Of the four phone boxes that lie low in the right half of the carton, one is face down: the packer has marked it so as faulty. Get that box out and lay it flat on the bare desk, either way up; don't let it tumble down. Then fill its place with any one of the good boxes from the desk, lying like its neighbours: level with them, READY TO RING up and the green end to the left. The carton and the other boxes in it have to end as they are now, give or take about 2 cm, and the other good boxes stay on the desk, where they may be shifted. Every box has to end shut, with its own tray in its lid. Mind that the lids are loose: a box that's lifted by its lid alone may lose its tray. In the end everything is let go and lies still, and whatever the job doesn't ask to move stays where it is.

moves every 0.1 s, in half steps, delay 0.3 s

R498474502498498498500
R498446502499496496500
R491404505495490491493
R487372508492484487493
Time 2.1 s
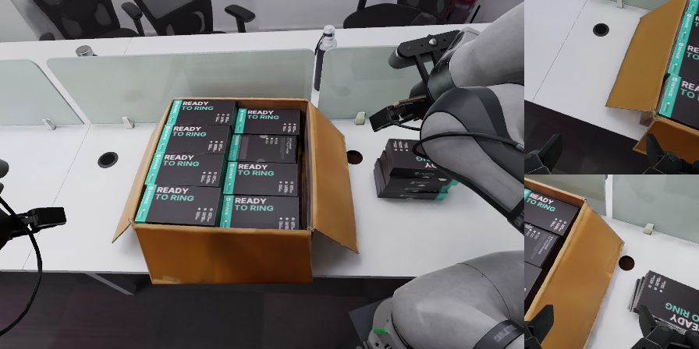C557 R563622360485589544596502529089e596573213 L392623307486588545596500529089e455571170

R471360518487474478487
R459362530482466471492
R438410547476452462484
R423456563470444457490
R416522572469440455485
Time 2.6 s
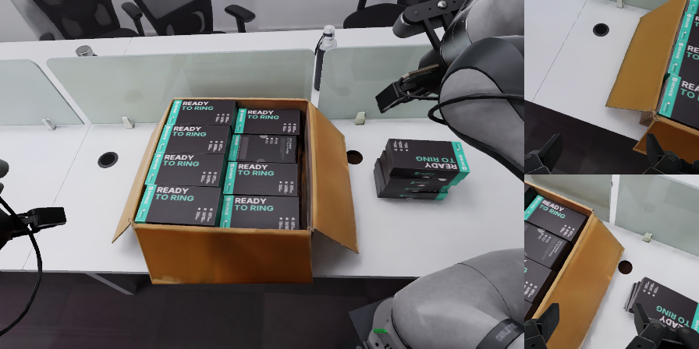C557 R560603359487590542592496538074e597568219 L392623307486588545596500529089e455571170

R413564576469440455492
R420594571472442459488
R425606563473444463494
R432608560477448468490
R434608561482450473494
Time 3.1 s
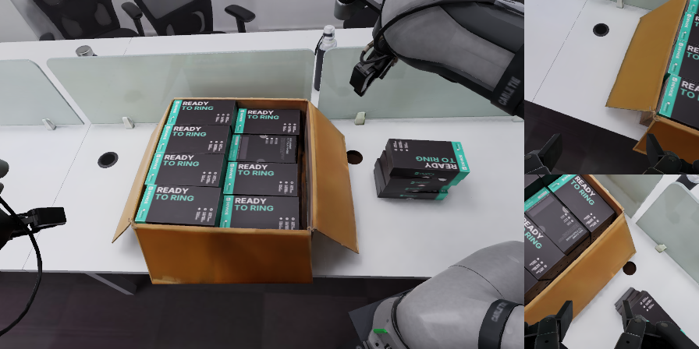C557 R545605368497597524571485569054e593553241 L392623307486588545596500529089e455571170

R436610561484452475494
R436614561483452477500
R436616561483452479500
R434618563483452481500
R436614561482454483500
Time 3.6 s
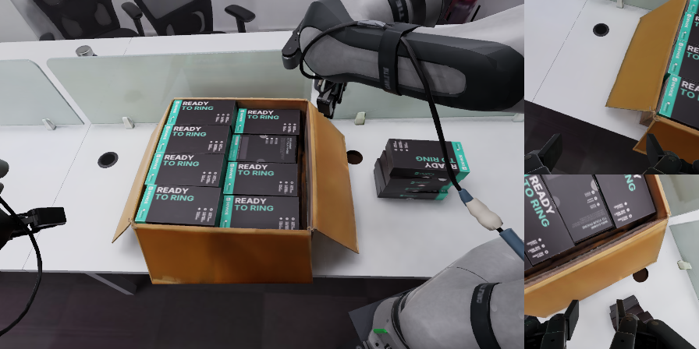C557 R531630375508599509541489590043e582545265 L392623307486588545596500529089e455571170

R438608561484456483500
R442590558486460486500
R449574553488462488500
R463542543491474493500
R478518535497484495500
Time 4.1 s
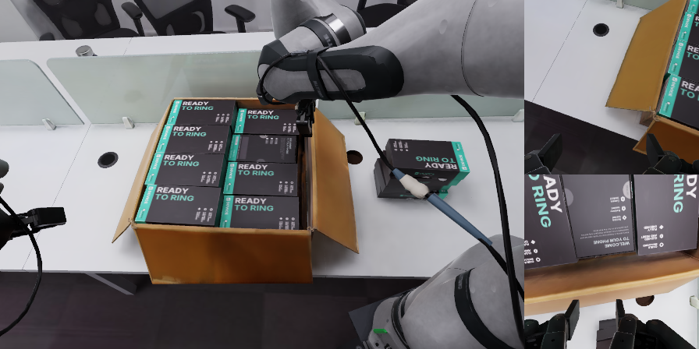C557 R522650381516599500518497598042e571545282 L392623307486588545596500529089e455571170

R488498526500490498500
R493490519502494498500
R496488516
R498490512
R498492510
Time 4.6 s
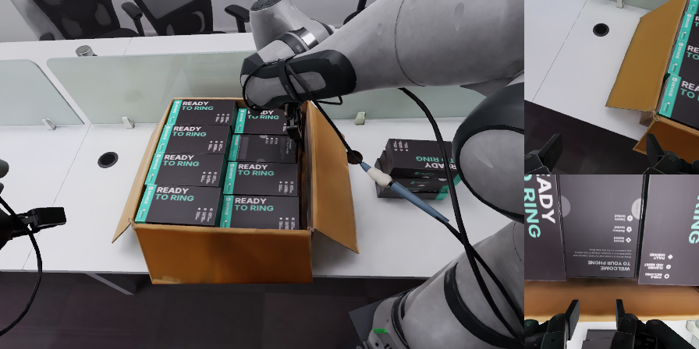C557 R517657385518598498508501600042e564547291 L392623307486588545596500529089e455571170

R500492510
R498492510
R498492510
R500492510
R500492510
R500494510
R500494510
R500492510
R500494510
R505510507500498498500
R510528502500502498500
R514550502
R516566502
R517570507
R517568509
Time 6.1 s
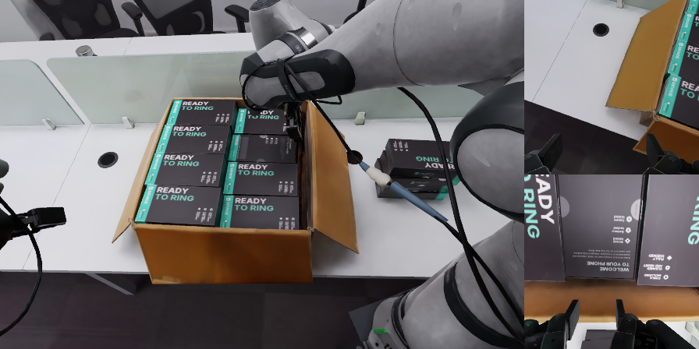C557 R518659384519598497508502600042e563547292 L392623307486588545596500529089e455571170

R517556509
R515548510506502499500
R513542510506502499500
R512538512506502499500
R508536511507502507500
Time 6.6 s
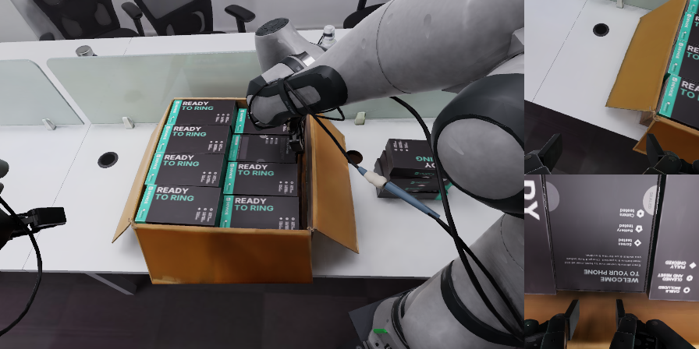C557 R520671384519598496508503600042e561549295 L392623307486588545596500529089e455571170

R506536513506502515500
R502530510506502523500
R499526508504502527500
R493514507504500527500
R487506504504500525500
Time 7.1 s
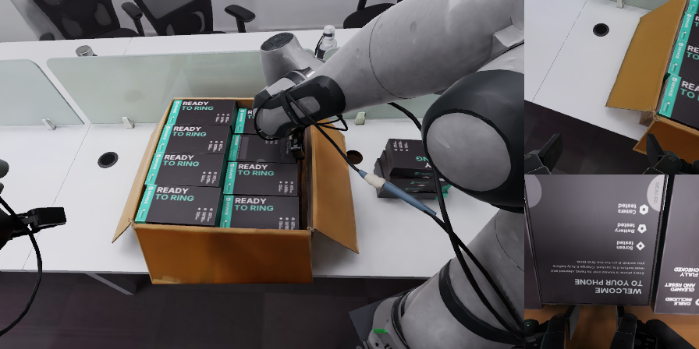C557 R520678384515599498509501600042e561549297 L392623307486588545596500529089e455571170

R485498504505500519500
R482494501503500517500
R476490500504500515500
R475490502504500513500
R475490502504498511500
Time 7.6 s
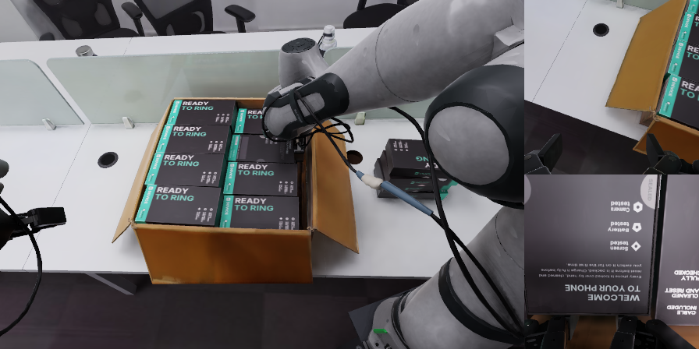C557 R519681385504600498510501600042e562549298 L392623307486588545596500529089e455571170

R475490502505498509500
R475490502505500509500
R476490500505500509500
R476490500505500509500
R476490500505500509500
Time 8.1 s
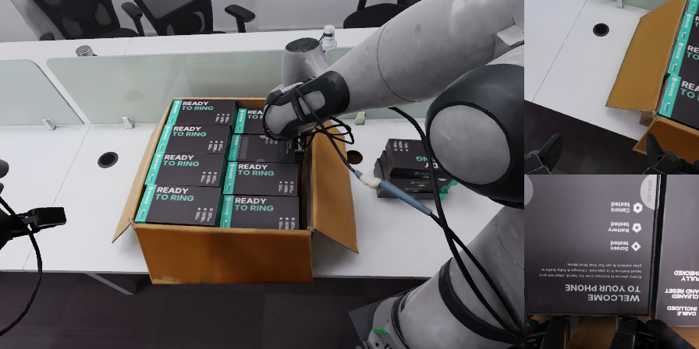C557 R519681385502600498509502600042e562549297 L392623307486588545596500529089e455571170

R476490500505500509500
R476490500505500509500
R476490500505500507500
R478490501505500507500
R478490501503500507500
R478490501503500507500
R478490501503500507500
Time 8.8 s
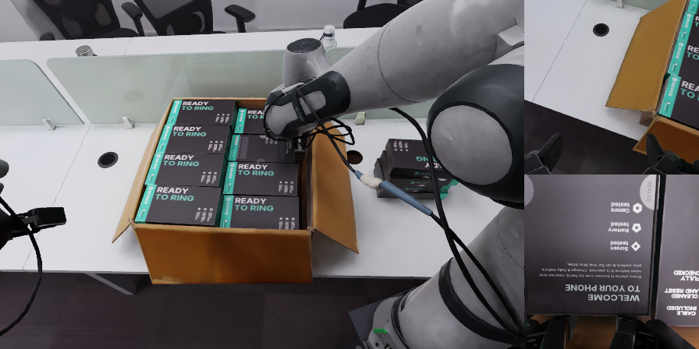C557 R519681385501600498509501600042e562549297 L392623307486588545596500529089e455571170

R459492502503500507500
R443492503503500507500
R435490504503500507500
R426486505503500509500
R426480505505500509500
R428474505504500511500
R428464505504500513500
R430454505504500515500
R431446503504500513500
R431438501504500513500
R431432499502500512500
R431426499502500512500
R429426501502500510500
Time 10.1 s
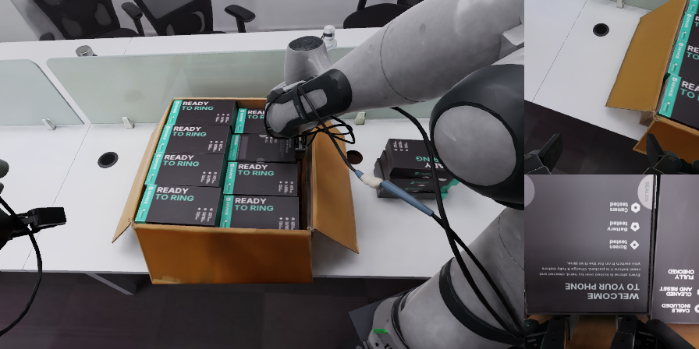C557 R519680386500600499509501600042e563549296 L392623307486588545596500529089e455571170

R427426501502502510500
R425430500502502510500
R423432502502502510500
R421434502503502509500
R421436502503502509500
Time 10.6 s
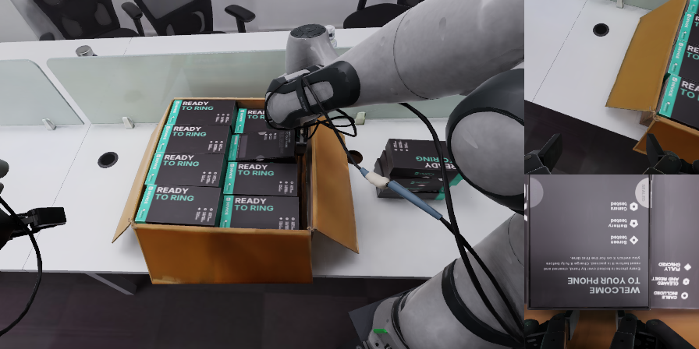C557 R519673386500600499509501600042e565547293 L392623307486588545596500529089e455571170

R421438502503502507500
R421440500503502507500
R419442500503502505500
R421446500503502505500
R421448500
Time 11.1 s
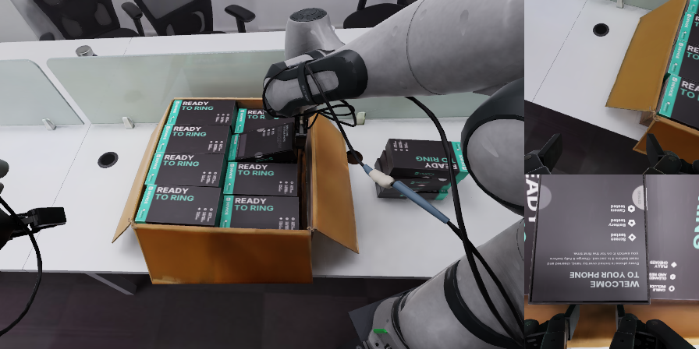C557 R518664386499600498508502600042e567546290 L392623307486588545596500529089e455571170

R421452500504504503500
R421454498
R421458498504504501500
R421460498
R421464498502504500500
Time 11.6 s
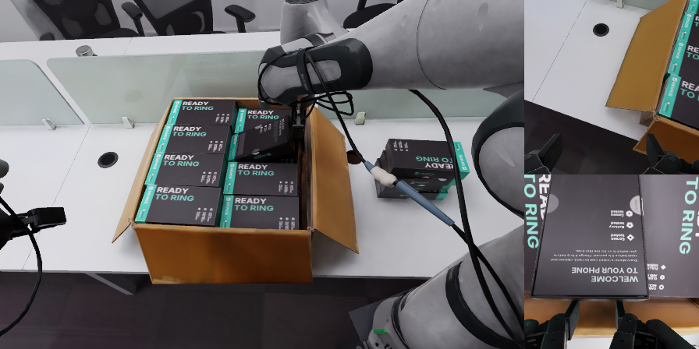C557 R516657387500600499508501600042e567546288 L392623307486588545596500529089e455571170

R423468498
R425470498
R427474499
R429476499
R432478497
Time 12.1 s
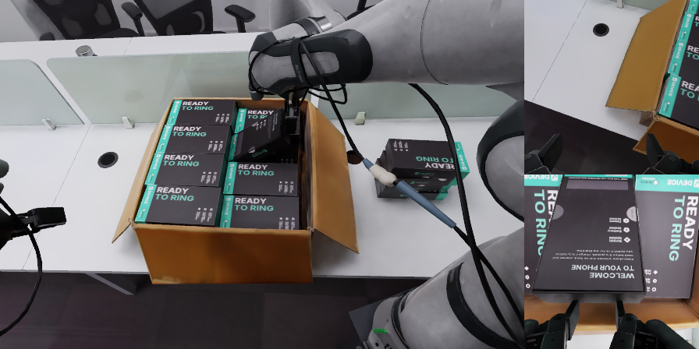C557 R512650387501600500508500600042e567546287 L392623307486588545596500529089e455571170

R432482497
R434484498
R436486498
R438490498
R439492499494504499500
